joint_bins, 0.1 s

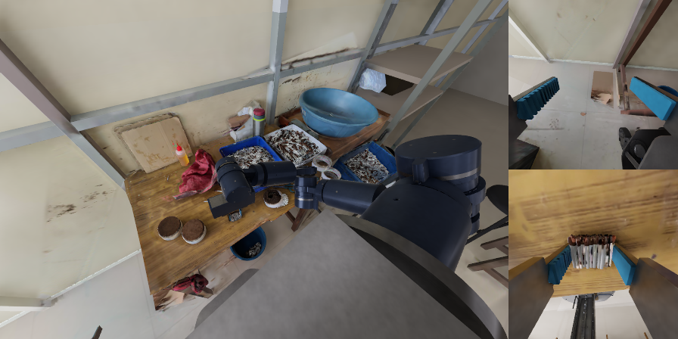R joints 142 -91 24 89 49 -109 -92, 421 -180 12, 1 0 -100, -23 -97 0, 46. L joints -49 -92 104 -120 24 36 -19, 414 424 -108, 72 -1 -69, 0 -100 1, 92. Torso joints 557. Base. Head -38 50. Camera 139 -50 656, 51 -41 -76, -62 -78 1

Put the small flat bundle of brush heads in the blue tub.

131 127 131 130 131 123 130 98 128 128 128 128 128 128 128 254 128 128 128 128 128 128
